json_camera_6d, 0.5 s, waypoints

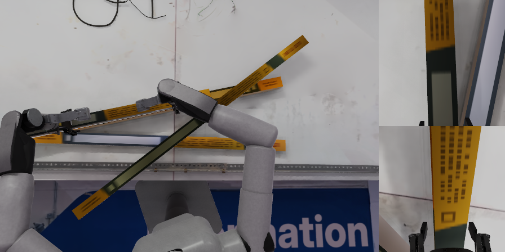R -62 -107 1023, 3 1 100, -20 -98 1, 69. L -486 -15 986, 9 0 100, 20 98 -2, 70. Camera 1085, 6 -12 -99
{"right": {"position": [-0.062, -0.107, 1.023], "rotation": [-0.980, 0.199, 0.027, -0.199, -0.980, 0.015], "gripper": 0.069}, "left": {"position": [-0.486, -0.015, 0.986], "rotation": [0.975, -0.202, -0.093, 0.201, 0.979, -0.020], "gripper": 0.070}}

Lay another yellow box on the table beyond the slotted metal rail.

{"right": {"position": [-0.060, -0.107, 1.012], "rotation": [-0.978, 0.207, 0.034, -0.207, -0.978, 0.011], "gripper": 0.070}, "left": {"position": [-0.487, -0.016, 0.977], "rotation": [0.975, -0.206, -0.086, 0.205, 0.979, -0.013], "gripper": 0.070}}
